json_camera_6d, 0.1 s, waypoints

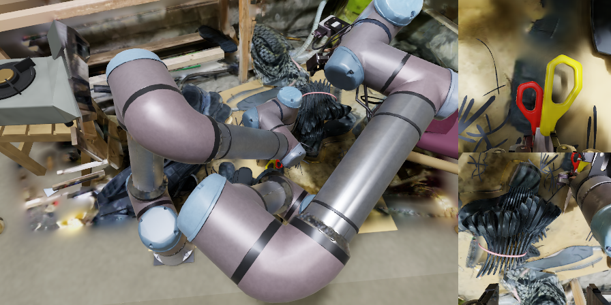R 291 -245 739, -3 6 100, -100 8 -3, 88. L 191 4 1010, 1 58 82, -100 -2 2, 19. Camera 914, -1 -52 -85
{"right": {"position": [0.291, -0.245, 0.739], "rotation": [0.081, 0.995, -0.057, -0.996, 0.080, -0.034], "gripper": 0.088}, "left": {"position": [0.191, 0.004, 1.010], "rotation": [-0.029, 0.816, -0.577, -1.000, -0.019, 0.023], "gripper": 0.019}}

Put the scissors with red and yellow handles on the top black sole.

{"right": {"position": [0.289, -0.246, 0.741], "rotation": [0.081, 0.995, -0.057, -0.996, 0.080, -0.034], "gripper": 0.088}, "left": {"position": [0.140, -0.058, 0.955], "rotation": [-0.038, 0.812, -0.582, -0.999, -0.026, 0.029], "gripper": 0.000}}
